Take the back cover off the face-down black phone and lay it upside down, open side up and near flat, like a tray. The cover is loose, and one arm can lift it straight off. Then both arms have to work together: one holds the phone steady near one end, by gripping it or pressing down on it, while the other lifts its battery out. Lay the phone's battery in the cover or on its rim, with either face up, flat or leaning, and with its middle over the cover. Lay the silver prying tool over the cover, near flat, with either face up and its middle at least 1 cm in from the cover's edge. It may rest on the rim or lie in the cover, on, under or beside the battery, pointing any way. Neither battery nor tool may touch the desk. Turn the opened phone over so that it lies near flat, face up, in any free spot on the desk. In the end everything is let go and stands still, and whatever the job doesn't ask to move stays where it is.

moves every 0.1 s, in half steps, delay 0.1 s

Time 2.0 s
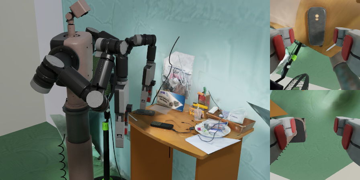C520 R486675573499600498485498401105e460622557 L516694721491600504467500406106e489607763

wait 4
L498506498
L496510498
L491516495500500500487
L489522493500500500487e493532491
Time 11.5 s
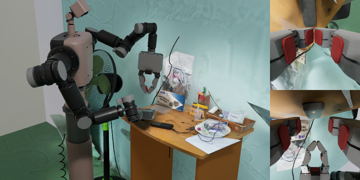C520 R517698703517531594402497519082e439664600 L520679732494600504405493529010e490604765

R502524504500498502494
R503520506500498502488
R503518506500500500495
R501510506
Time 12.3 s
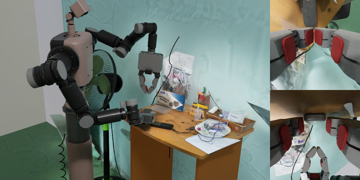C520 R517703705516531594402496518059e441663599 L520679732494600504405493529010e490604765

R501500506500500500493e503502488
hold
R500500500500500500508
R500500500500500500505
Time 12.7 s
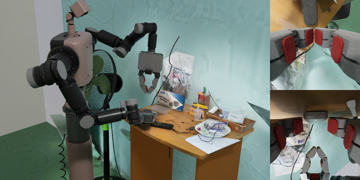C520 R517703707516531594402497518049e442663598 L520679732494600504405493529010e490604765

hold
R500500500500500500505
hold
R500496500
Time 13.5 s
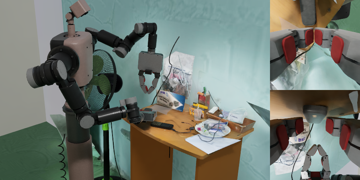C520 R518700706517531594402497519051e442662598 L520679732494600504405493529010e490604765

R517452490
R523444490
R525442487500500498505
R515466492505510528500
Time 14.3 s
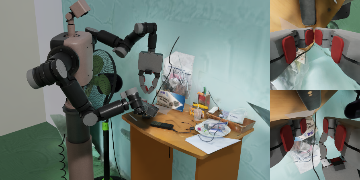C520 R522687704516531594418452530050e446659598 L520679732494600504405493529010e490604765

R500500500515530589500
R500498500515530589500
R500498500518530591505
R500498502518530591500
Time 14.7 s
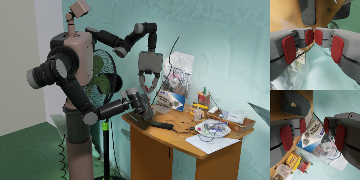C520 R522687704516531594476409534051e446659600 L520679732494600504405493529010e490604765

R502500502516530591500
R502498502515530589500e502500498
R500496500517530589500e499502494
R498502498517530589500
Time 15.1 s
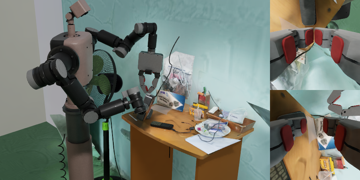C520 R522687704516531594548415520051e446658603 L520679732494600504405493529010e490604765

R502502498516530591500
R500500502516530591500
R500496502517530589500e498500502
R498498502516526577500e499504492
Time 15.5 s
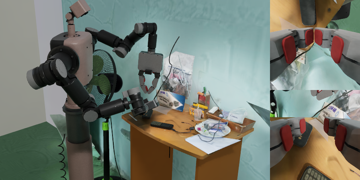C520 R522687704516531594594466495051e446658606 L520679732494600504405493529010e490604765

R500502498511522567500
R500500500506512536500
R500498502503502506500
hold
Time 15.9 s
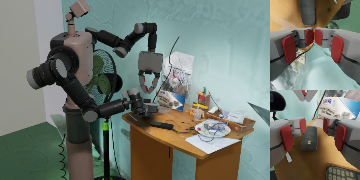C520 R522687704517531594598503481051e446658606 L520679732494600504405493529010e490604765

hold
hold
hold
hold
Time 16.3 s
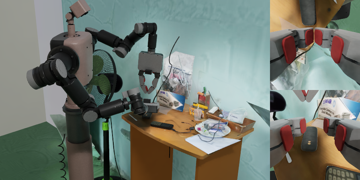C520 R522687704516530594598503482050e446658606 L520679732494600504405493529010e490604765

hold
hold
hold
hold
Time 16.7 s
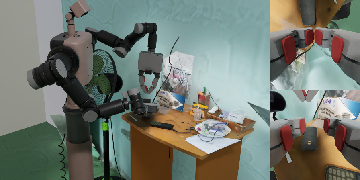C520 R522687704516530594598503482052e446658606 L520679732494600504405493529010e490604765

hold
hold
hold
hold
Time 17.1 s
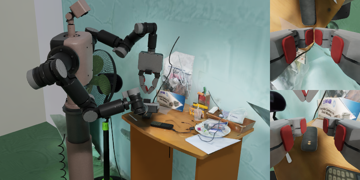C520 R522687704516530594598503482051e446658606 L520679732494600504405493529010e490604765

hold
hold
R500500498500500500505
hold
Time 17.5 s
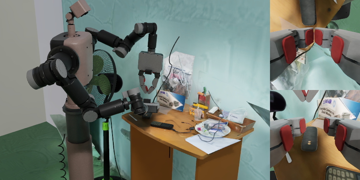C520 R522687704516530594598503482051e446658606 L520679732494600504405493529010e490604765

hold
hold
hold
R500500500500500500505
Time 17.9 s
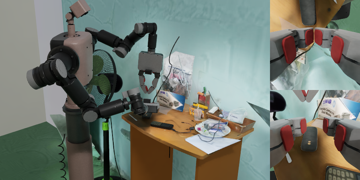C520 R522687704516530594598503482051e446658606 L520679732494600504405493529010e490604765

hold
hold
hold
hold
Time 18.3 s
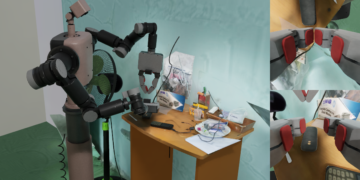C520 R522687704516530594598503482051e446658606 L520679732494600504405493529010e490604765

hold
hold
hold
hold
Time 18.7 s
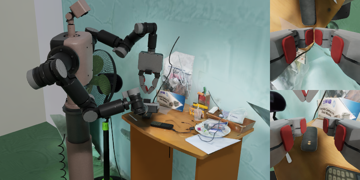C520 R522687704516530594598503482051e446658606 L520679732494600504405493529010e490604765

hold
hold
hold
hold
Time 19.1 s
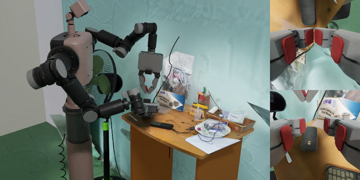C520 R522687704516530594598503482051e446658606 L520679732494600504405493529010e490604765

hold
hold
hold
hold
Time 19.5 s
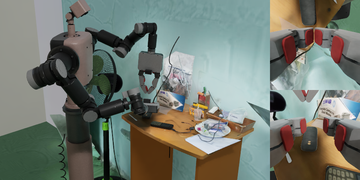C520 R522687704516530594598503482051e446658606 L520679732494600504405493529010e490604765

hold
hold
hold
hold
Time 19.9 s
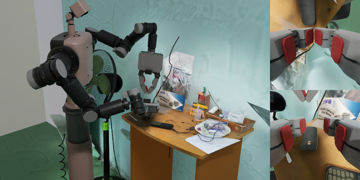C520 R522687704516530594598503482050e446658606 L520679732494600504405493529010e490604765

hold
hold
hold
hold
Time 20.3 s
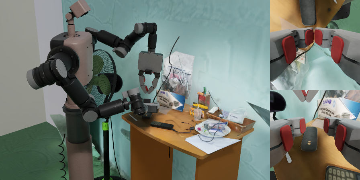C520 R522687704516530594598503482052e446658606 L520679732494600504405493529010e490604765

hold
hold
hold
hold
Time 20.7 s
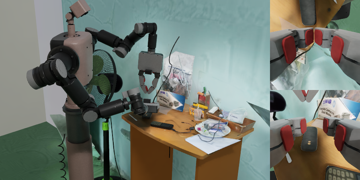C520 R522687704516530594598503482051e446658606 L520679732494600504405493529010e490604765

hold
hold
hold
hold
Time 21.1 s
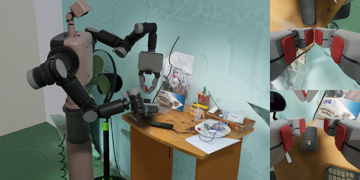C520 R522687704516530594598503482051e446658606 L520679732494600504405493529010e490604765

hold
hold
hold
hold
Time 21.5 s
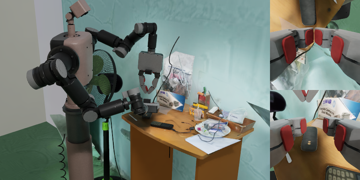C520 R522687704517530594598503482051e446658606 L520679732494600504405493529010e490604765

hold
hold
hold
hold
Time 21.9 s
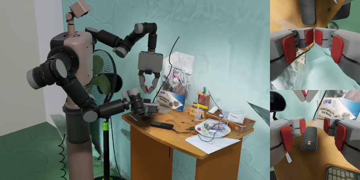C520 R522687704516530594598503482051e446658606 L520679732494600504405493529010e490604765

hold
hold
hold
hold
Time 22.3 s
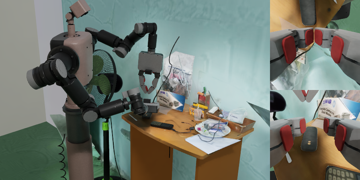C520 R522687704517530594598503482052e446658606 L520679732494600504405493529010e490604765

hold
hold
hold
hold
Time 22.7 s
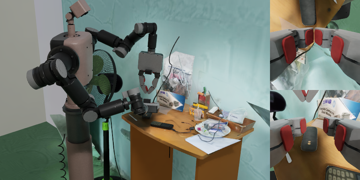C520 R522687704517530594598503482050e446658606 L520679732494600504405493529010e490604765

hold
hold
hold
hold
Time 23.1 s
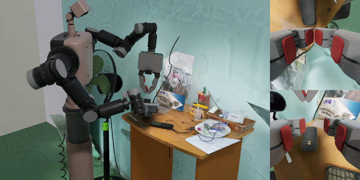C520 R522687704517530594598503482051e446658606 L520679732494600504405493529010e490604765

hold
hold
hold
hold
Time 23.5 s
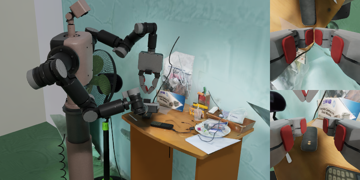C520 R522687704517530594598503482051e446658606 L520679732494600504405493529010e490604765

hold
hold
hold
hold
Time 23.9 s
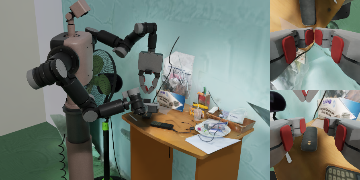C520 R522687704517530594598503482051e446658606 L520679732494600504405493529010e490604765

R500500500495490472500
R500500500488482445500
R500502500486476425500
R500500500485472411500e502506464
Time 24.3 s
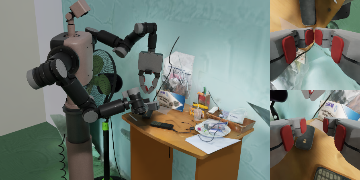C520 R523686704517530594596474492051e446658604 L520679732494600504405493529010e490604765

R500504498482472409500e502506462
R498504498482470409500
R498502498482470409500
R500502498482472409500
